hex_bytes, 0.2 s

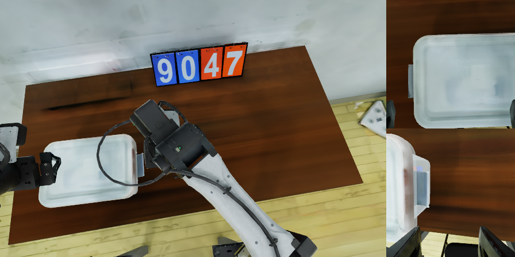R -78 596 171, -26 94 23, 96 22 16, 48. L -364 541 130, -4 88 48, 100 -1 10, 98. Camera 853, 0 93 37, 100 0 0

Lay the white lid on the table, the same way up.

7E961090B876788831841800800800800800800000
